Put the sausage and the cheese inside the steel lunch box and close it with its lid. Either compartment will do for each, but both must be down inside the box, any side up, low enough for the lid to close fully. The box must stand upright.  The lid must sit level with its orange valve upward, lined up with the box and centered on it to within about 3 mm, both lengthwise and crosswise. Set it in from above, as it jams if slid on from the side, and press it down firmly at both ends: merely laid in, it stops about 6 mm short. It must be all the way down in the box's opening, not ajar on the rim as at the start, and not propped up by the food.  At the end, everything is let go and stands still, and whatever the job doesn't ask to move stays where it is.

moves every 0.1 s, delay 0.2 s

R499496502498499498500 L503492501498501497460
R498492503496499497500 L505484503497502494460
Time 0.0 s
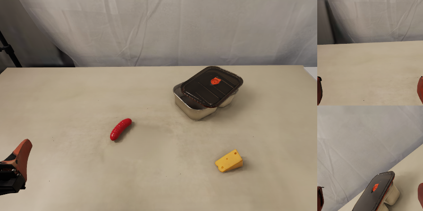C545 R573554298506497600577564497104 L421566297493515599600508506103

R495483508492497493500 L511467509493503487460
R493477512489496490500 L518453515490505481470
R491471520486494485500 L526445526487506476483
R490468527484492483500 L531442534484506474495
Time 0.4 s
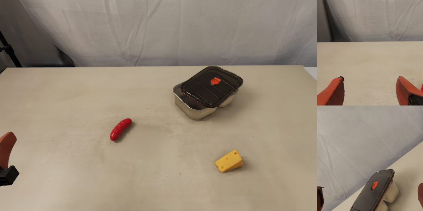C545 R571550300504504600580560494104 L423557299497522597600499503044

R489469535483490481500 L536448543482504473500
R490471540482489481500 L540454548481503474500
R491476546482487482500 L544465552480501476500
R490480550483485483500 L546473555480501479500
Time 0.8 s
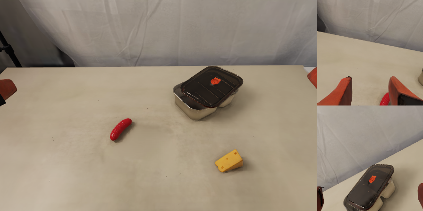C545 R568540310497523597590542493104 L434538312512538592595469500039

R491487555484484485500 L551483555480501481500
R492491557485484485500 L554490555480500482500
R495499560485483485500 L559499552479499483500
R495504561486482486500 L562506550479499484500
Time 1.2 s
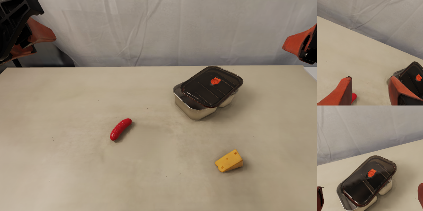C545 R564534328487543589597524503104 L449530331523554581587451508039

R497513561487481487500 L564516545480498486500
R497520561487480489500 L565520542480498487500
R498524558489480490500 L566528536480497489500
R498529556490479492500 L566533532480497490500
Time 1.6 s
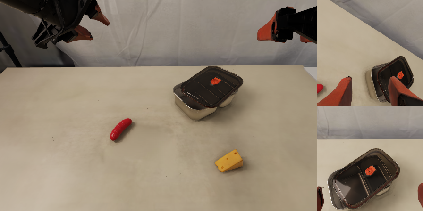C545 R562539349477560576597511521104 L470535349531567568578442523039

R499535552491479493500 L565539525481496491500
R499539549492479494500 L564543521481496492500
R500543544493479495500 L563548515482496493500
R500546540493479495500 L562551510482496494500
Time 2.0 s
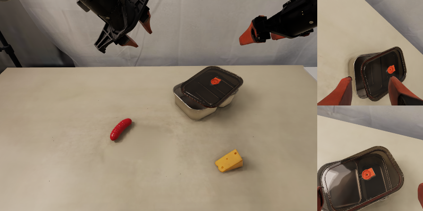C545 R561551368466571561590507542104 L491548360535577554571441538039

R500547534494480497500 L559553503483496495500
R500547529495481498500 L556554499483496496500
R500540521497484499500 L547549495485496497500
R501533516498486500500 L539544492487496498500
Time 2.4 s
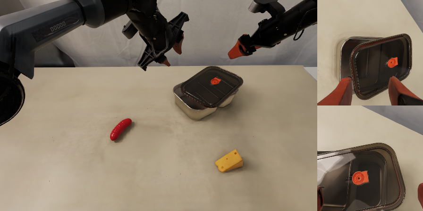C545 R560568380457578546579507561104 L510566363536584540566446552039

R501522510499490500500 L528532492491497498500
R502514507500493501500 L520521493493498499500
R502506503500496501500 L512510495496499499500
R502500502 L507503496
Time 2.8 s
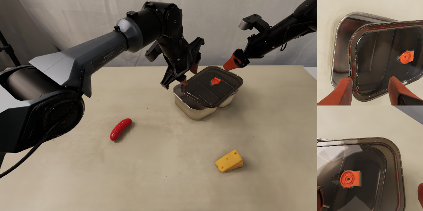C545 R560579385452579538570508571104 L520579362536588532563452561039

R502497501 L504500496
R502497501 L504499497
R502497501 L504499497
R502497501 L503499497
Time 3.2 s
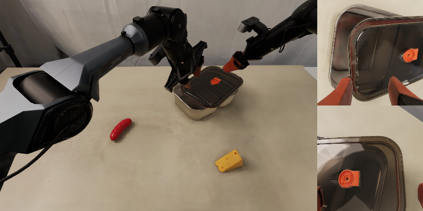C545 R560579385452579537569508572104 L521580361536588531563453562039

R502498501 L502500498
L502501498
hold
hold
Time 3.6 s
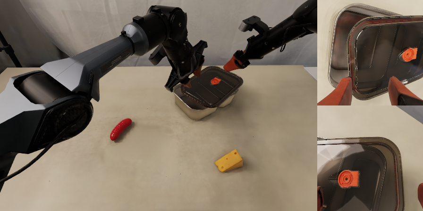C545 R561579385451579538569508572104 L521580361536588531562453562039

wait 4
R501509502 L498509502
R502518505498501500500 L497517504
R502531505497501500500 L498530507
R502540505496502500500 L500535510501501500500
R501536504497502499500 L502532511
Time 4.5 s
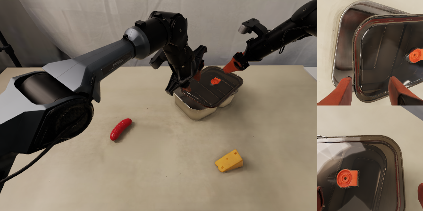C545 R561584386450579535568511572104 L521586360536589529563455563039

R499530501498502499500 L501527510
R498518500 L499516507
R497508501 L498507506
R496503501 L498502505
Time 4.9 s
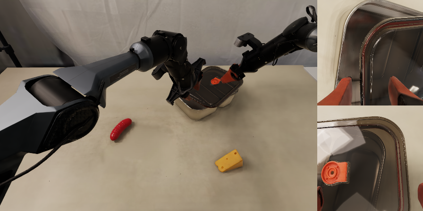C545 R562593386451581533570513571104 L522595362536589528563455563039

R496503501 L498501505
R497503501 L498501505
R497503501 L497501505
R497502501 L497501504
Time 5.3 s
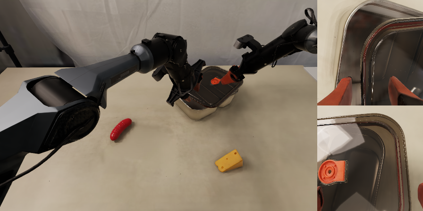C545 R562594386451581534570513570104 L523595362536589529563454562039

R498501500 L498501503
hold
hold
hold
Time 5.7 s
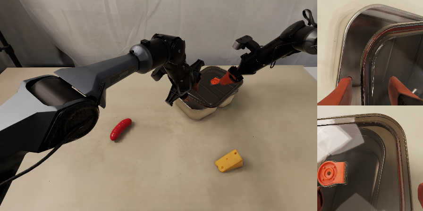C545 R561595386452581534570513570104 L522595363536589529563454562039

hold
R497499498 L503499503
R494499496 L506499506
R488499491498498502500 L510496508502500498500
R482498488497496503500 L511493506502500497500
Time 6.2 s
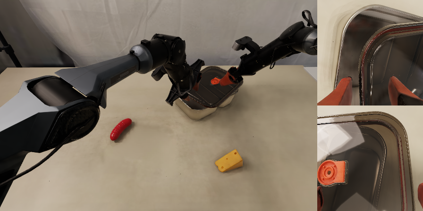C545 R561595385452581534570513570104 L523595364537588530563452561039

R480499486495495504500 L511490505503500496500
R475500483494493504500 L514486506505500494500
R470492479493491505500 L515475505506500493500
R465485475491490506500 L516464506507499492500
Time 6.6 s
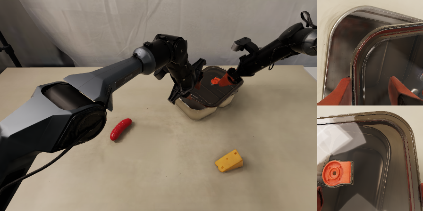C545 R560595385452581534571513569104 L524596366537588530563452561039

R461478468491490507500 L510458500506499492500
R457473462490490507500 L505455493506499493500
R453478454490490507500 L500459487506499493500
R450486450489490507500 L498464484507499493500
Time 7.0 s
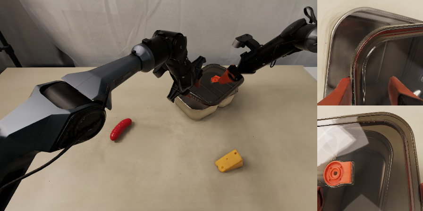C545 R558590383450580534571515569104 L522593364536589529564454562039

R448494445489491508500 L495470480507499493500
R446497443489491508500 L493473477507499492500
R442497439490491508500 L490474472507500493500
R440496435490491508500 L488474468507500493500
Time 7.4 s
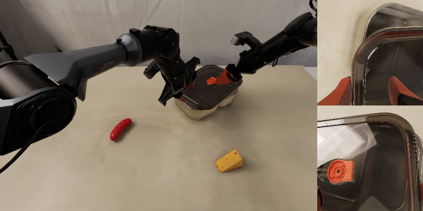C545 R551586371448580529570521568104 L514590354533591526564458564039

R438495430490491509500 L486475464507500493500
R437494427490491509500 L484476461507500493500
R437494425490491510500 L484477459507500493500
R438494423490491510500 L483478459506500493500
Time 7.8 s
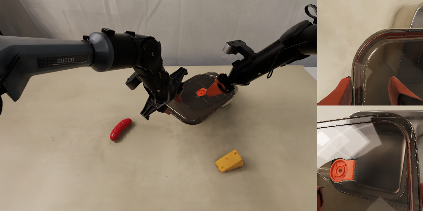C545 R539586355445579526569527567104 L502589338530592524566462565039

R439494423489492510500 L484479460506500493500
R440493423489492509500 L483479460506500493500
R445497429489492509500 L488483467507499492500
R451501434490492509500 L492488474507499492500
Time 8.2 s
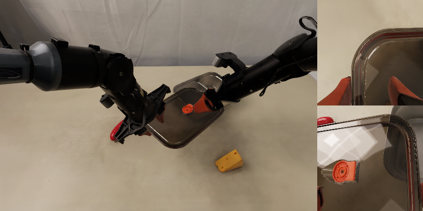C545 R526584337441577522568533566104 L489589319527594521568466565039

R458514446491492509500 L501501487508499492500
R463524455493491508500 L507512497509499492500
R470532467495491507500 L513522507509498492500
R475536476497491507500 L515527512508498492500
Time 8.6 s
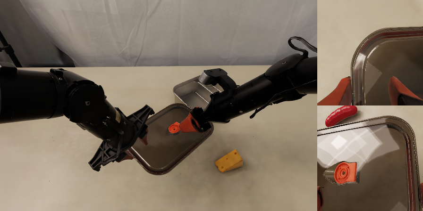C545 R518590325438576521567538564104 L481594307526595519569468565039

R481530483497492506500 L515523512506499494500
R485522487498493505500 L513517510505499495500
R485510487498493505500 L513504510505499495500
R485502485498493505500 L513496510505500495500
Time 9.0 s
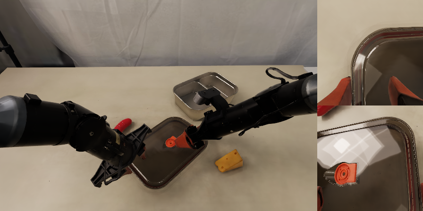C545 R517601324438575521567538564104 L480606306526595520568468566039

R485499485497493505500 L513492510505500495500
R485498484497493504500 L513491510505500495500
R485498484497493504500 L512492510505500496500
R485498484497493504500 L512491510505500496500
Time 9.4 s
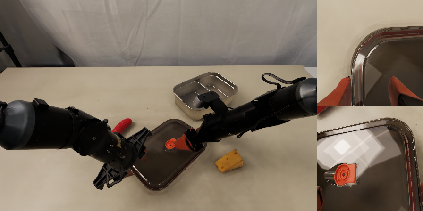C545 R517603325438575522567537564104 L481607306527594520568467566039

R486497485497493505500 L512491510505500496500
R486497485497493505500 L512492510505500496500
R486503484496494504500 L512497510505500496500
R486508484496494504500 L511503509505500496500
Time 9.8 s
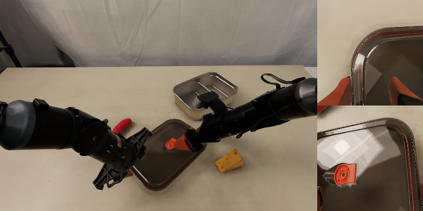C545 R517603325438575522567537565104 L481607306527594520568467566039

R486511484496494504500 L511505509505500496500
R486511484497493505500 L511505509505500496500
R486507485497493505500 L511502510504500496500
R487504486497494505500 L511499510505500496500
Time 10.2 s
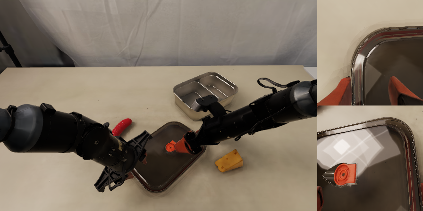C545 R517607324438576521567537564104 L481611305526595519568468566039

R491500493499497503500 L505498508503501498500
R495498499500501502500 L499500506500502500500
R499499502500501501500 L496501501499502501500
R504499505501501500500 L494502496498502502500
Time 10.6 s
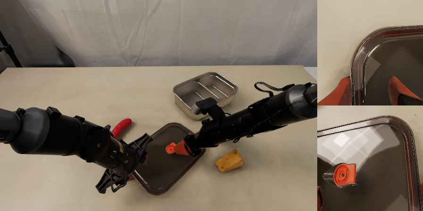C545 R517608325439576522568537564104 L481612306527594519569467564039

R507498506 L493500493
R508497508 L491499491
R507497507 L491499491
R505497507 L492500492
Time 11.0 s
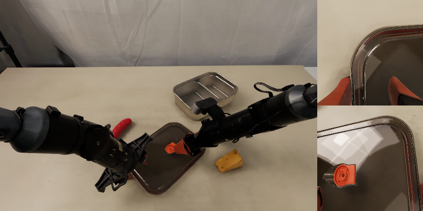C545 R517608325439576522568536563104 L480612306527594519570467564039

R504497506 L493502492497500502500
R503497506 L493503492497501502500
R503497506 L493503492497500502500
R504497506 L493503492497500502500
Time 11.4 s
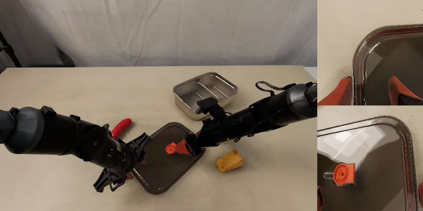C545 R518608325439576522568536564104 L480611306528594520570466563039

R503498504 L495502493497500502500
R502499502 L496501495
L498501497
hold
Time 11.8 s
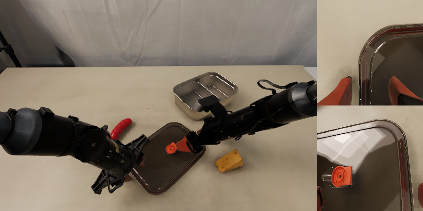C545 R519607327439576523568536563104 L479612304526595518570468564039

hold
hold
R500496500500498499500 L499496499
R501491499501496498500 L499493498
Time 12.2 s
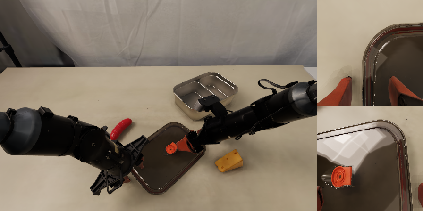C545 R519607327439576523568536563104 L479612304526595517571469564039

R504486498502490495460 L498486495
R506482496504484493460 L498482492
R511482493506478491473 L498483487
R516484489507475489493 L498486483
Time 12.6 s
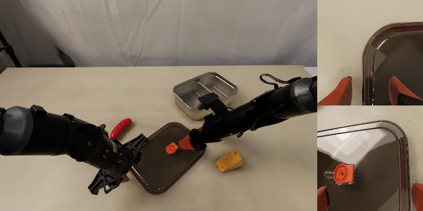C545 R520604326440578518563533570070 L478608303526595518570468564039

R520488487507473488500 L498492476
R522491486507473488500 L499497473
R524494486507473487500 L500501470
R524495487507472487500 L501504470
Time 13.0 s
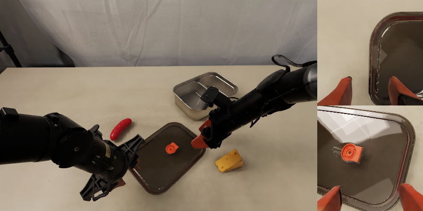C545 R525600323446584506543521588064 L477604296526595518570469564039

R524496487508472488500 L501504474
R524496487508472488500 L503503479
R524496487508472488500 L504502486
R524496488508471488500 L505501490502500497500
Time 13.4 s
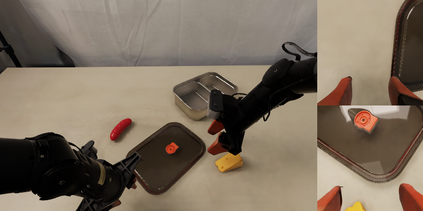C545 R533599318457590497515510598064 L476606287524596516571471565039

R524496488508472488500 L505500495502501497500
R523496489508473489500 L505499498
R520497490507476490500 L505498500
R516498490505479491500 L505498501
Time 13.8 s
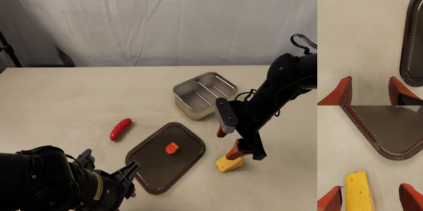C545 R541598315471595493485502599064 L476606284524595517570470565039

R511499491503485494500 L505499501
R508500491502489496500 L504499500
R503501493501493498500 L502500500
R501501494501495499500
